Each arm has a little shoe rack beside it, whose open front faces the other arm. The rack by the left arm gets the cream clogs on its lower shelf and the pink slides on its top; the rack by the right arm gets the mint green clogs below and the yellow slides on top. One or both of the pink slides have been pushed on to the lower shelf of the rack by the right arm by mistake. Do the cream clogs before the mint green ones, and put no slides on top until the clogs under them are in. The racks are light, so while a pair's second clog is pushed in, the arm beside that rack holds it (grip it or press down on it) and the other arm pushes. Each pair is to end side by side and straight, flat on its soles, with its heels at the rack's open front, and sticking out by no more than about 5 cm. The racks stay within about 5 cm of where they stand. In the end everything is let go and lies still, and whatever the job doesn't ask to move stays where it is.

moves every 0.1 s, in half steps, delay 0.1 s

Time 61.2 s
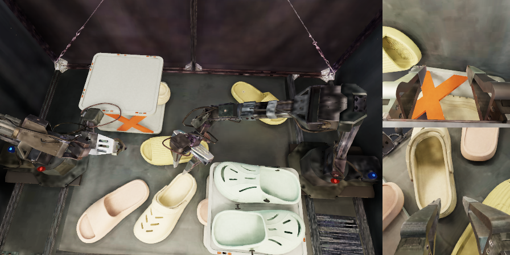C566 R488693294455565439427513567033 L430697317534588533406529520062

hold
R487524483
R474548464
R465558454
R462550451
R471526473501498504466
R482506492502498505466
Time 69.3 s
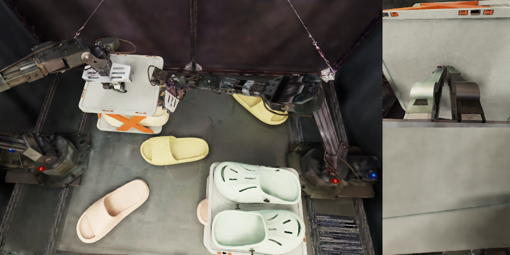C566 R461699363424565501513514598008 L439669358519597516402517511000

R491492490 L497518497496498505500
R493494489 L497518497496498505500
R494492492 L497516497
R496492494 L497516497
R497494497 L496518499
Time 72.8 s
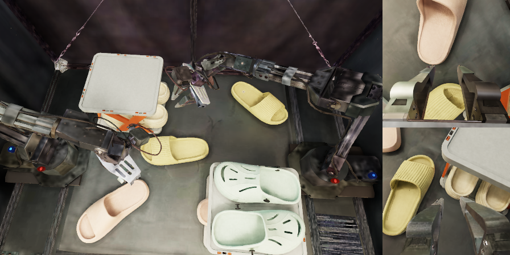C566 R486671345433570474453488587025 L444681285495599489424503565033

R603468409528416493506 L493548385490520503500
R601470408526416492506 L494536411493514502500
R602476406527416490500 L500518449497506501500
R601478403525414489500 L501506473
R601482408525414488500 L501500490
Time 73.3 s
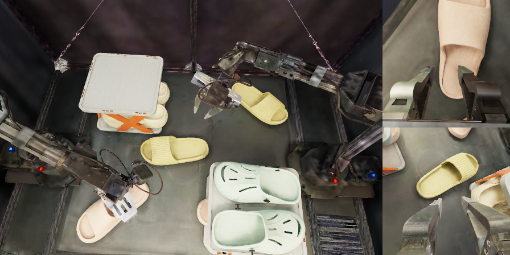C566 R508659328458580458411472535030 L442689265491599485433505574033

R601486414525414488500 L503500492
R603488417525414488500 L501500492
R601490421524414487500 L503498492
R602490423526414486500 L500498494
R604494426525414483500
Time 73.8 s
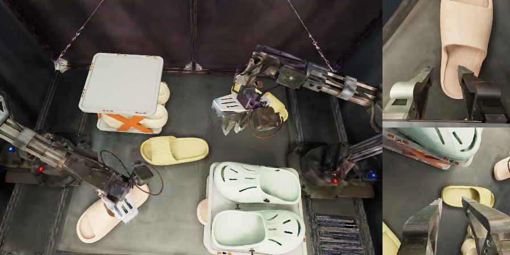C566 R529651311489591461410474465030 L443689265492599485433505574033

R601500429525414483500
R598504430525414483500
R594518429523414482500
R590526429524416481500
R573532442519432481500
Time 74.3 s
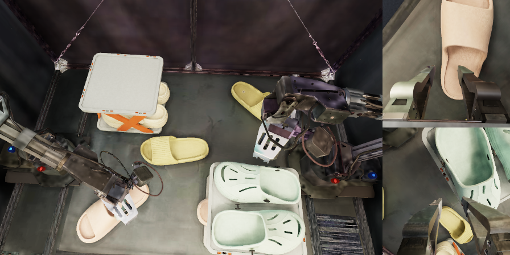C566 R550647295512598481452489413030 L443689264491599485433505574033

R556534454517446482500
R531530477510470484500
R514526490507486486500
R504522499505496487500
R504522499502498488500
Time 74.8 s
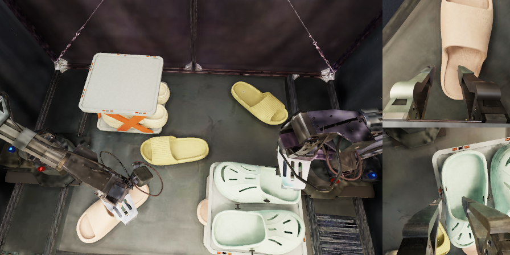C566 R558648287518598493480497402030 L442689264491598485433505574033

R503522499502498488500
R503520499502498488500
R501516498503498491500
R500510500502498494500
R500506500
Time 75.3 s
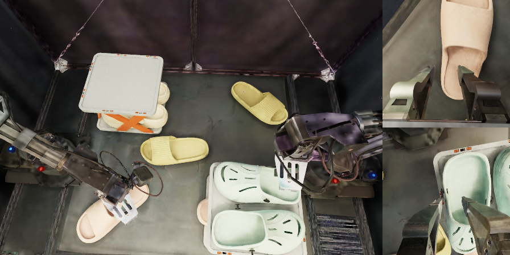C566 R558650287522597495480499402030 L442689264491598485433505574033

hold
hold
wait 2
L496534494
L493566485
L486586485
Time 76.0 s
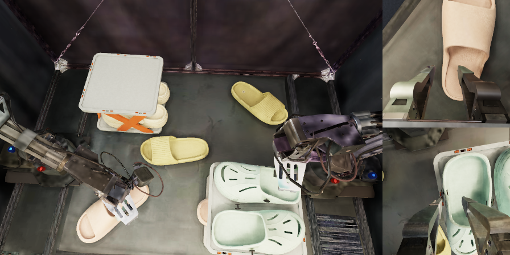C566 R558651287523597495481500402030 L443692263492599485432506573033

L483586488
L487558495501500503467
L489530501501500503467
L490512503501500503480
L490510505501500503493
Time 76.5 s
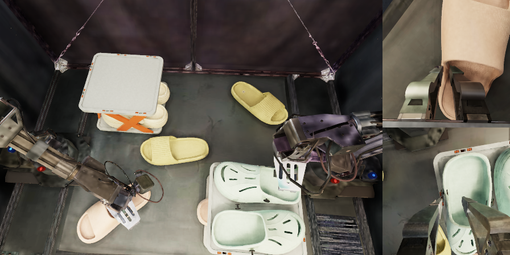C566 R558651287523597495481500402030 L442703261492598484432506573008

L492510504501502503493
L490510505501502503493
L492486504
L490462505
L492448504
L501440498
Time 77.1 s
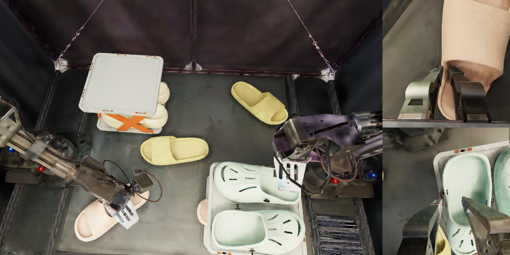C566 R558651287523597495481500402030 L440701261490598486432504574008

L503458497
L503476497
L504486499
L504488499
L504488499
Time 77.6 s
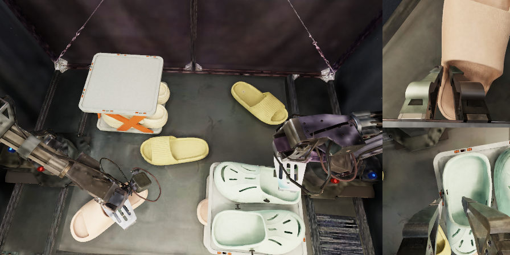C566 R558651287523597495481500402030 L440696261490598486433504574008

L504488499
L503492499
L503496499
hold
hold
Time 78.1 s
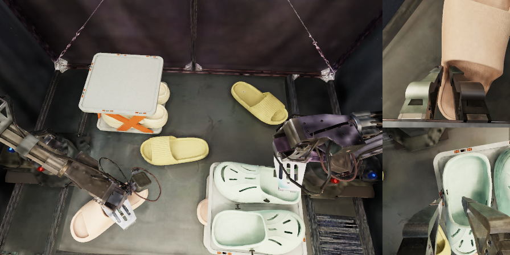C566 R558651287523597495481500402030 L440695261491598485433505574008

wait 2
L505476529500508500494
L511452561502516501494
L518422601502522501494
L522404626499526502494
L518394637500528500494
L516392639503528499494
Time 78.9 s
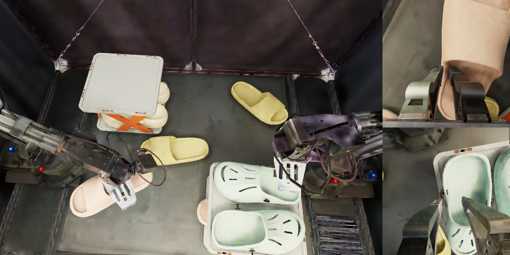C566 R558651287523597495481500402030 L443683275489598487444505583008

L511396639503528497494
L508398642506528496494
L503416651503524497494
L501428659503522497494
L498452666500520500494
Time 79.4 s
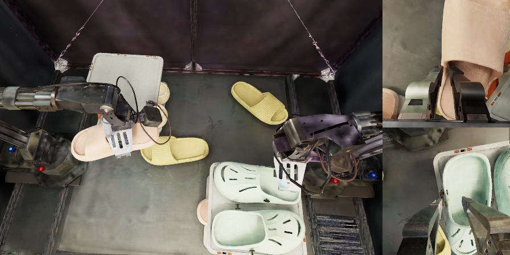C566 R558651287523597495481500402030 L446658309489599491468505595008

L496470672499518504494
L491490674499516508494
L489500674499514510494
L485506673499516508494
L483508672498520506494
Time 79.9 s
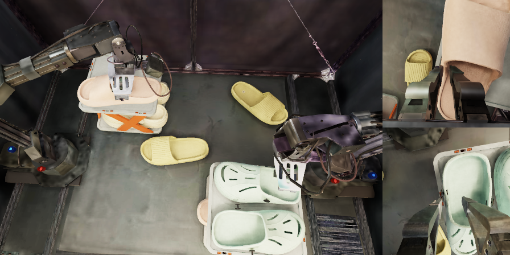C566 R558651287523597495481500402030 L445652347486599493483504598008

L485518643499518504494
L488528616497514503494
L496542573497508501494
L501554540
L502540518
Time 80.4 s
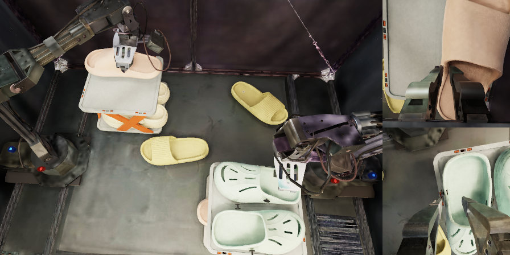C566 R558651287523597495481500402030 L443657373484598494494505600007

L498526506
L495514502
L495514502
L495512502
L495512502
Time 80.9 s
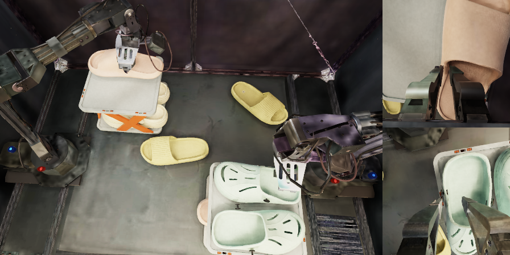C566 R558651287523597495481500402030 L444659374484599495494505600007

L495510502
L497506501
L497504501
L497504501
L497504501
L499504502
L497504501
L497504501
L497504501
L497504501
L499506502
L497504501499502502515
L497504501499502502515
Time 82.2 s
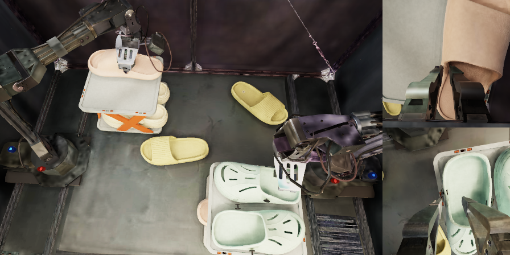C566 R558651287523597495481500402030 L444660374484599494495505600009

L499502502500500500511
L503496497
L504494495
L503496497
L503494497
L507462498
L512430502
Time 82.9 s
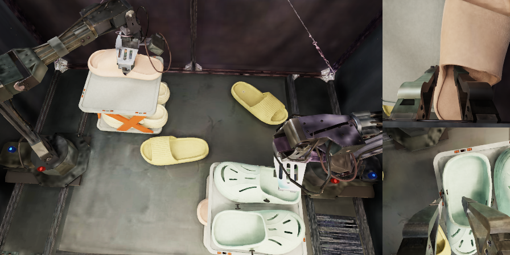C566 R558651287523597495481500402030 L443661375483598493495506600021

L521416494503506497500
L526424486503510497500
L544462452511526493505
L558498423516538491505
L578524389520550486507
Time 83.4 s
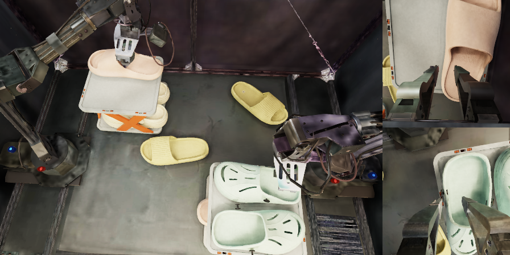C566 R558651287523597495481500402030 L448649370485599498503502600024

L583538374518556485505
L581552369516554484507
L576558370516550484505
L574562371517548482507
L572564370517550481505
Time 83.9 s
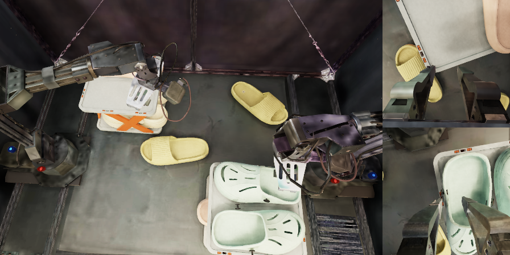C566 R558651287523597495481500402030 L466660342498599514542488590034

L571564368519552477507
L569564367519552475505
L568562365519554470507
L563566365519554470505
L562570363517556468500
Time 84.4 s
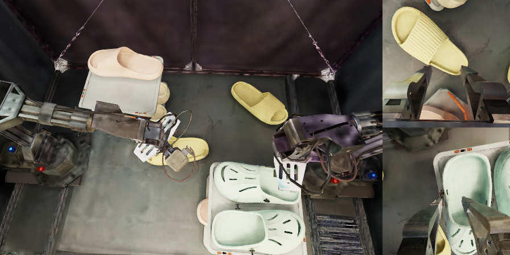C566 R558651287523597495481500402030 L481674313524594524569466564044

L560574362517558468500
L557574359515560467500
L554574356513562468500
L546568359510564472500
L542562364507564473500
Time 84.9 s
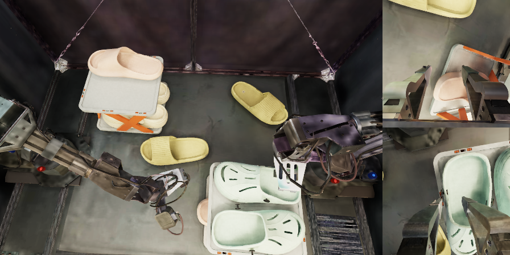C566 R558651287523597495481500402030 L493689282556582515578442525045

L531550392505552480500
L522540419505540487500
L512524458502520494500
L504514482501508498500
L502504494
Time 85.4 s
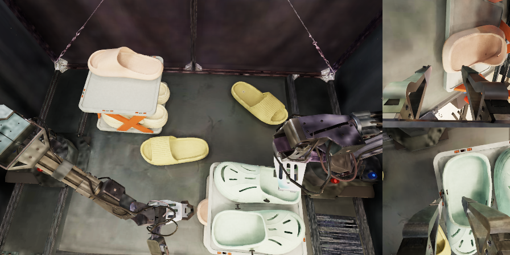C566 R558651287523597495481500402030 L498697263567574499574433499045

L499504496
L499504496
L499504497
hold
hold
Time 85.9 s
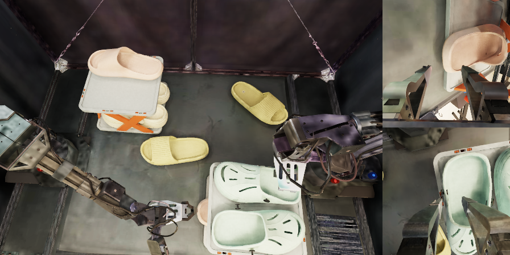C566 R558651287523597495481500402030 L498698263567574498574433499045

hold
L520518503
L540534505
L551540507
L553536512
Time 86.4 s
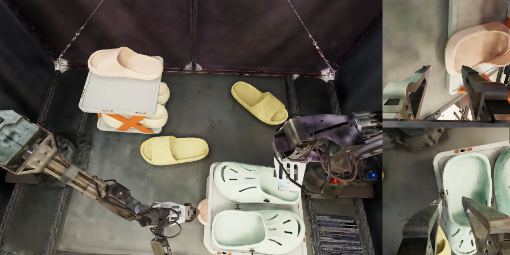C566 R558651287523597495481500402030 L500702262567575498574433498045

L537518509499498497460
L521504505499500497460
L509500505498500499469
L501506504499498502480
L501506504499498502480
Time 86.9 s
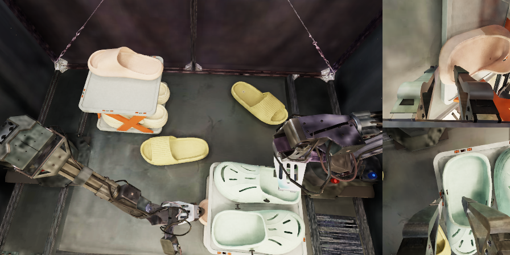C566 R558651287523597495481500402030 L506705263568573497573432498021

L501504504502500501480
L473502505
L446500505
L406502502
L382500498
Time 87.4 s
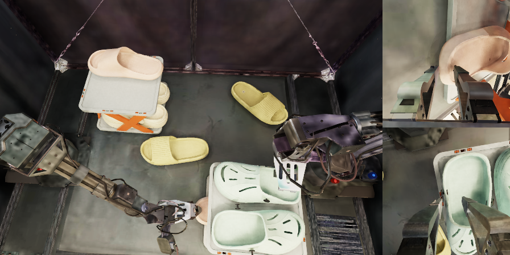C566 R558651287523597495481500402030 L502705264568573498573432500021

L369500493
L365504494
L386502495
L408502496
L446500498
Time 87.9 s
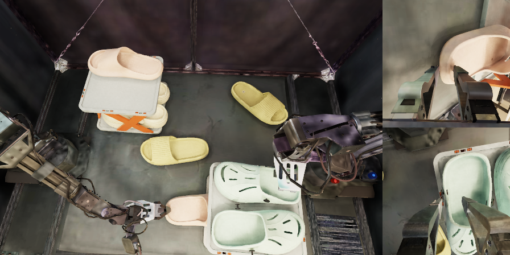C566 R558651287523597495481500402030 L477706263567574498574433499020

L474498502
L489498501
L494496500
L495496502
L494496500
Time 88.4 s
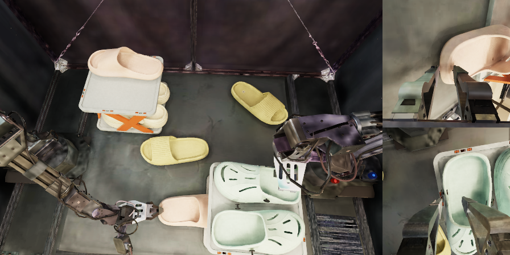C566 R558651287523597495481500402030 L472706263567574498574433498019

L496498501
hold
hold
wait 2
L501500498498500499522
L500500500500498500522
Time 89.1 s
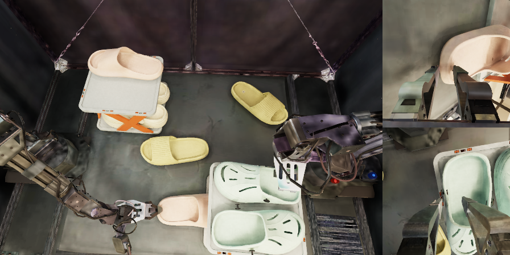C566 R558651287523597495481500402030 L472706264567574498574433498019

L501498498500500500517
hold
L503496499
L504498501
hold
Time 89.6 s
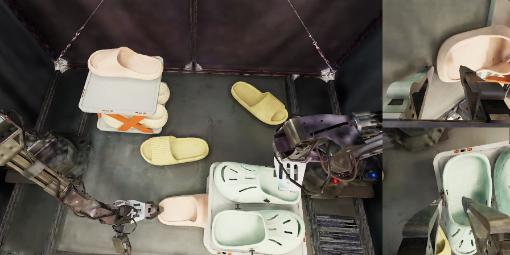C566 R558651287523597495481500402030 L471706264567574498574433499039

L482474498
L461448497
L456436500492490499500
L461438503487482502500
L494460513473460505500
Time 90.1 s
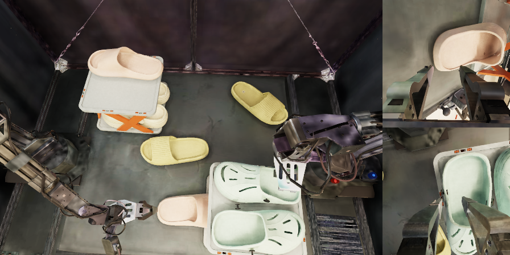C566 R558651287523597495481500402030 L466697263568573498573432501039

L521480518460444505500
L544490519452432505500
L554494523450428504500
L555498523449426506496
L558498522450426504500
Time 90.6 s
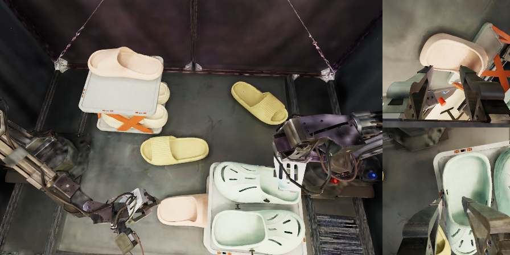C566 R558651287523597495481500402030 L471691266565576503563443553039

L559500525450426504500
L561500525450428504500
L561498525451428502500
L559498525451426502500
L554498521457436502500
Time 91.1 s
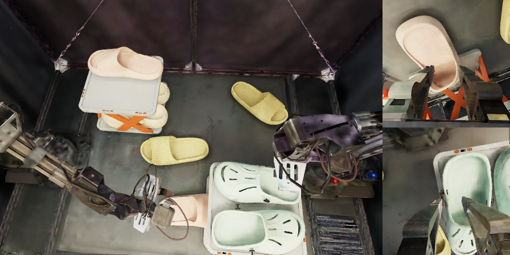C566 R558651287523597495481500402030 L483690270560580508521475595036

L549498519464446500500
L531502515478466501500
L516502508491484501500
L509502503
L508502503
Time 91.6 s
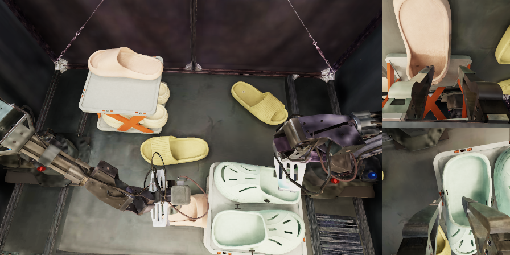C566 R558651287523597495481500402030 L490690273556582509492494600036

L507504504
L507502504
L506500502
L506500502
L503502503
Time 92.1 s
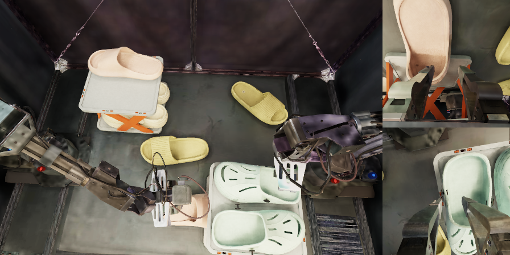C566 R558651287523597495481500402030 L490690273556582509492494599036

hold
hold
hold
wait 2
L519526500503502499500
L535554502503500497500
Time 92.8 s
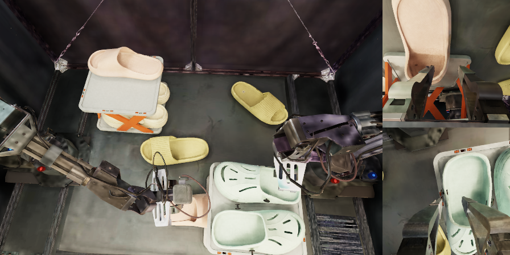C566 R558651287523597495481500402030 L491691273556582510491494599036

L542568506
L544566509
L529538508503500499464
L513516505500500500464
L502502501500500500479
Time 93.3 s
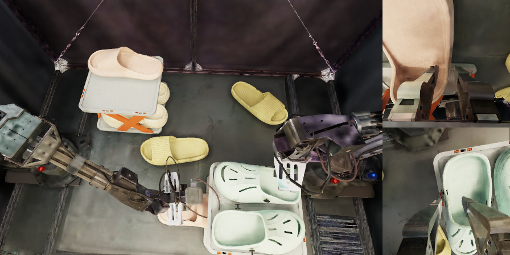C566 R558651287523597495481500402030 L499702274557581511491492599014

L499500497500500500495
L501500498500500500495
L498500499500500500495
L472486501
L446476503
L406466502
L383458502
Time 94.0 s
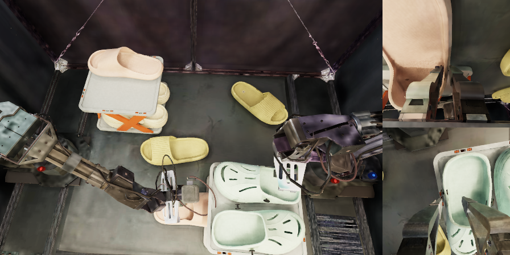C566 R558651287523597495481500402030 L496702276556582512490492599007

L388464500
L406474502
L444486504
L472494503
L489496502
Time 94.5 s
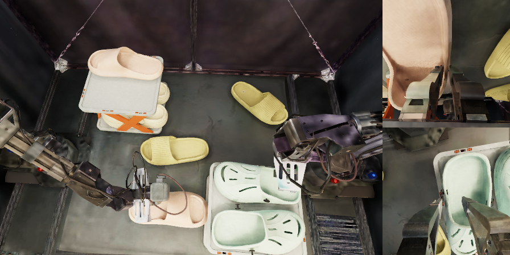C566 R558651287523597495481500402030 L476696276557581511491493599007

L489498501
L491498501
L494498500
L494500500
L496498499
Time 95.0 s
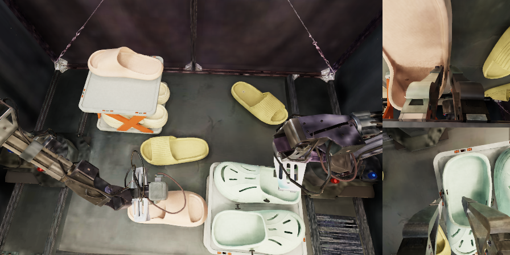C566 R558651287523597495481500402030 L475696277557581511491493599007

hold
hold
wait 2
L492476516499478504495
L486452535496454505495
L480420552492428504495
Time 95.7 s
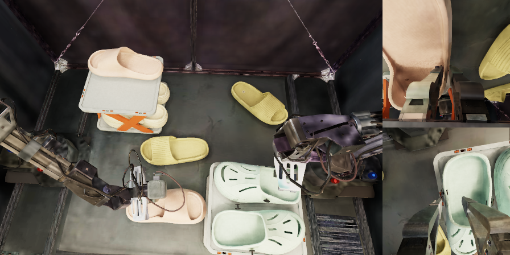C566 R558651287523597495481500402030 L474695278556582514488492599007

L474406563492414506495
L470398570492408504495
L468400574495406502495
L469402578497406501495
L465404577500406500495
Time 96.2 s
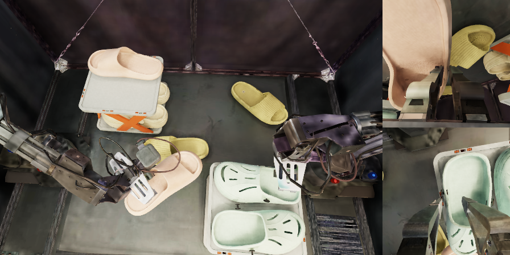C566 R558651287523597495481500402030 L467676290535585539432495573007

L464416574501406498495
L463426572499406497495
L463444570496406499495
L461460569495406502495
L462474567496406505495
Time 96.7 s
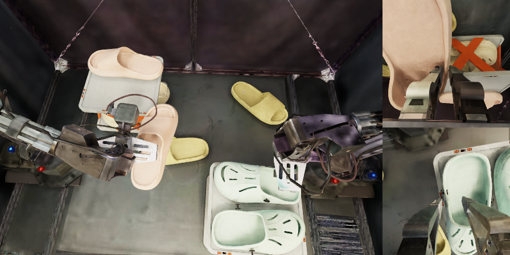C566 R558651287523597495481500402030 L458657307499586552400498502007

L462482567496406505495
L463486565499406504495
L463486565501406504495
L463492564501406504495
L463494564501406504495
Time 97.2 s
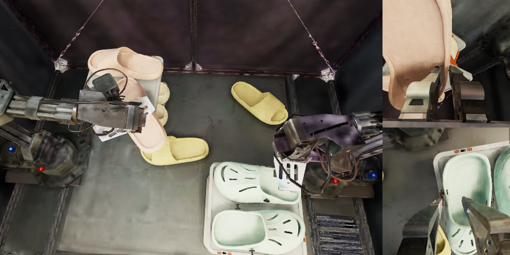C566 R558651287523597495481500402030 L450653320468587539420497440007

L466504569496406505495
L467510571494406504495
L471526566492416504495
L475538559492426504495
L487548538495452502495
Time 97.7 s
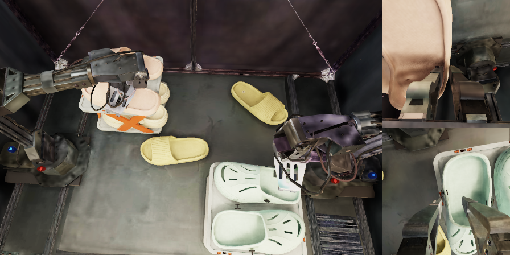C566 R558651287523597495481500402030 L441654336450587504485496401007

L493560521494474504495
L498544506494490504495
L497526501496494505495
L497512501496496505495
L497510503496496505495
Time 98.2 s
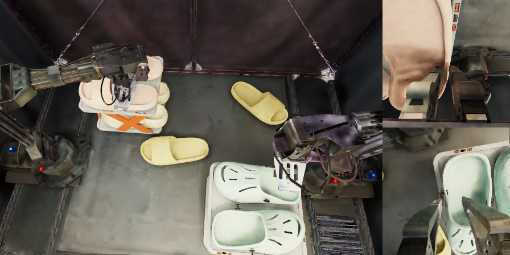C566 R558651287523597495481500402030 L440661340451587495500494400007

L499508502
L499508502
L497506501
L499506502
L499506502
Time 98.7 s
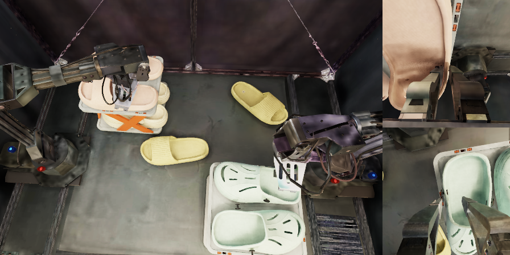C566 R558651287523597495481500402030 L440661340450586493502493400007

L499506502
L500504500
L500506500
L499504502
L499504502
L499504502
L499504502
L499504502
R509532505 L499504502499500502516
R518562508500496500500 L499506502499500502516
R521578507 L499504502500500500511
R521578505
R514550503501500498470
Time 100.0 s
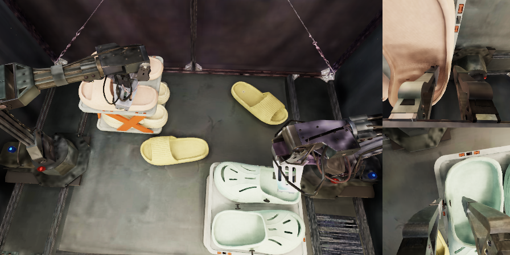C566 R561661288523597495482500402030 L440662340449586493502493400020

R508524501501500498470
R504508501500498500484
R504506501500500500495
R504506501499500497495
R504504501499500497495
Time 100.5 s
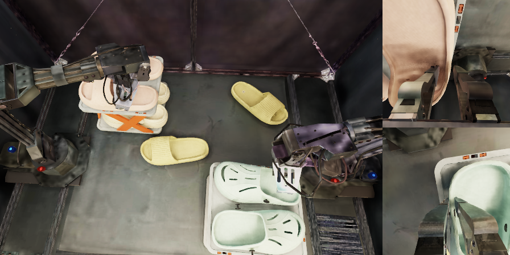C566 R562665288522597496482500402006 L440662340449586493502493400020

R504504501 L516470501503500492500
L530440504503500486500
L535428503504500476500
L531430502505500468500
R502478501 L519452500502502475500
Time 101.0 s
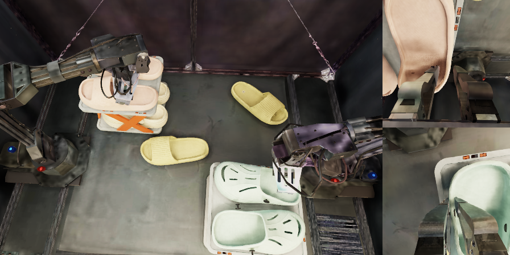C566 R562665288522597495483499402006 L444655341457590494503495400020

R503456499 L509472499503502486500
R500442500 L506488500500502494500
R494440500 L504490499
R492458499 L504490499
R492476499 L504490501
